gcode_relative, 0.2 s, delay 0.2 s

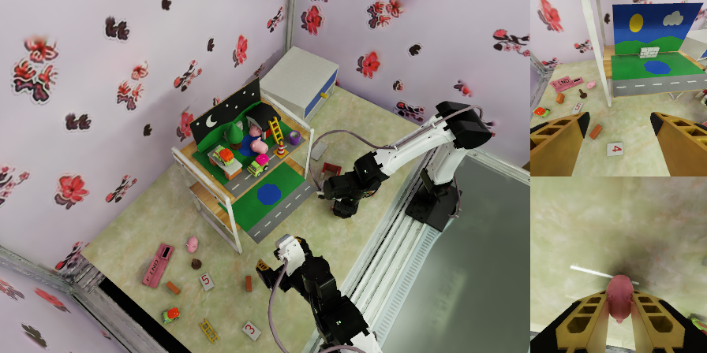R 208 -85 23, 13 4 -99, 27 -96 0, 21. L 263 210 197, 87 -25 -42, -27 -96 -1, 79. Camera 119 448 1024, 31 -42 -86, -81 -59 0

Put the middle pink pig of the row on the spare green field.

T1 G91 G1 X1.3 Y-2.1 Z-0.5 A-0.7 B-0.6 C-0.3 S15.1
T2 G91 G1 X0.0 Y0.0 Z0.0 A0.0 B0.0 C0.0 S79.6
